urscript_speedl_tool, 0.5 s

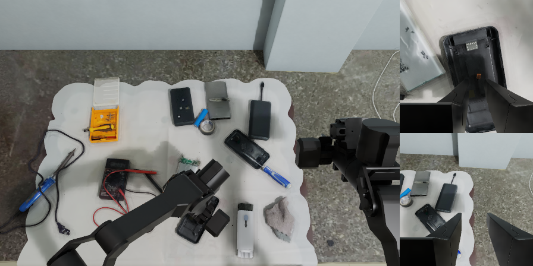R 285 628 305, 0 64 77, 100 -2 2, 27. L -8 875 210, 11 99 12, 76 0 -65, 16. Camera 924, 0 89 45, 100 0 0

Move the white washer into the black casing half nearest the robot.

speedl(in_tool([0.000, 0.000, 0.000, 0.00, 0.00, 0.00]), a=5) # right
rq_move(175) # right
speedl(in_tool([0.036, -0.183, -0.117, 0.19, 0.11, -0.70]), a=5) # left
rq_move(205) # left
